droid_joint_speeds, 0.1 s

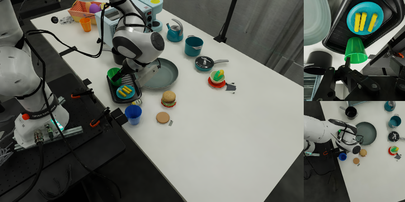R joints -15 9 -3 -144 37 123 -150, 358 -2 122, -21 58 -79, -96 -27 6, 88. Camera 44 -638 791, 39 48 -78, 78 -63 0

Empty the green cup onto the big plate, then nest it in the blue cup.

[-0.19, 0.49, 0.03, 0.43, 0.17, -0.59, -0.32, 0.00]
